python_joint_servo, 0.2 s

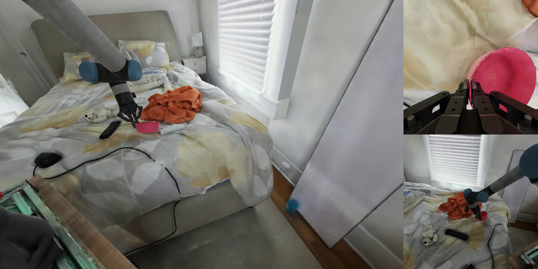R joints -156 -48 95 -118 -107 -25, 495 287 67, -17 -39 -90, 80 -60 11, 4. Camera 126 -375 452, 66 48 -58, 53 -84 -8
arm.servo_j([-2.728, -0.842, 1.658, -2.056, -1.861, -0.443])
arm.gripper.move(0.004)

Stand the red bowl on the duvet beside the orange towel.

arm.servo_j([-2.727, -0.892, 1.649, -2.008, -1.860, -0.442])
arm.gripper.move(0.000)
